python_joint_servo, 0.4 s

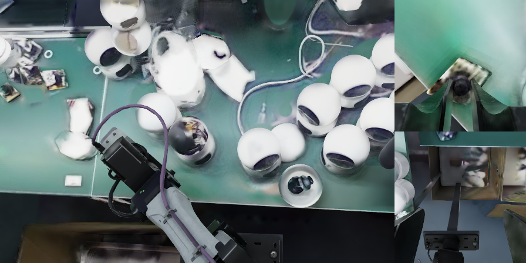R joints -12 86 110 -86 -6 -9, 279 -391 311, 49 -1 -87, -2 -100 0, 87. L joints 48 62 25 -21 -2 -2, 147 513 28, 33 41 -85, 77 -64 -2, 19. Camera -2 215 1060, 23 19 -95, 4 -98 -18
right.servo_j([-0.214, 1.494, 1.928, -1.506, -0.098, -0.165])
right.gripper.move(0.087)
left.servo_j([0.836, 1.079, 0.433, -0.369, -0.037, -0.029])
left.gripper.move(0.019)

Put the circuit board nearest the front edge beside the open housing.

left.servo_j([0.828, 1.157, 0.486, -0.350, -0.020, -0.028])
left.gripper.move(0.000)
